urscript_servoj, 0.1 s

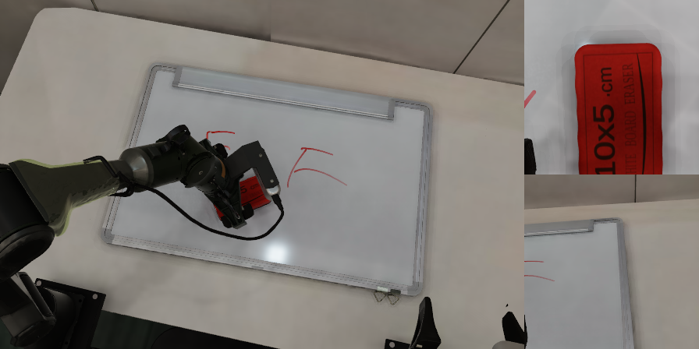R joints 5 -4 -29 -3 62 3, 107 -303 267, 90 6 -44, 5 -100 -4, 100. L joints -40 106 -59 -10 33 22, 272 50 65, 16 -22 -96, -81 -58 0, 93. Camera 6 -56 923, 34 7 -94, 21 -98 0
servoj([0.0795, -0.0722, -0.5058, -0.0476, 1.0801, 0.0548]) # right
rq_move(0) # right
servoj([-0.7026, 1.8579, -1.0285, -0.1709, 0.5714, 0.3890]) # left
rq_move(18) # left

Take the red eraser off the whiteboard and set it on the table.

servoj([-0.7077, 1.8839, -1.0369, -0.1832, 0.5496, 0.3956]) # left
rq_move(20) # left
